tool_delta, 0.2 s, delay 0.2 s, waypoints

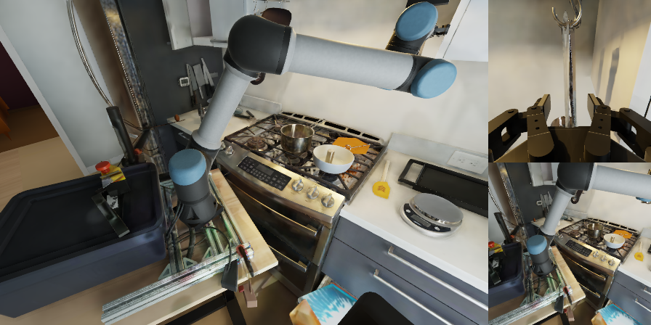R 590 43 793, 64 13 75, 76 -5 -64, 46. Camera 617, -2 57 82, 100 3 0

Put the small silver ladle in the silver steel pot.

R500498515501500500500
